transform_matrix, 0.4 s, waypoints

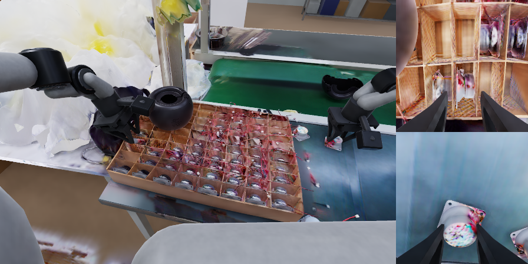R 448 -349 24, 1 0 -100, 14 99 0, 33. L 428 238 71, -6 -30 -95, -97 23 -1, 34. Base. Camera 62 60 459, 70 0 -72, -1 -100 -1
right matrix: -0.991 0.136 0.007 0.448 0.136 0.991 -0.003 -0.349 -0.008 -0.002 -1.000 0.024; gripper: 0.033
left matrix: -0.225 -0.972 -0.060 0.428 -0.926 0.233 -0.297 0.238 0.302 -0.011 -0.953 0.071; gripper: 0.034
base: 0.000 0.000 0.000

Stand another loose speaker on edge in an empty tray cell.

right matrix: -0.991 0.136 0.000 0.448 0.136 0.991 -0.010 -0.329 -0.001 -0.010 -1.000 0.064; gripper: 0.022
left matrix: -0.115 -0.988 -0.100 0.423 -0.949 0.139 -0.283 0.243 0.294 0.063 -0.954 0.091; gripper: 0.037
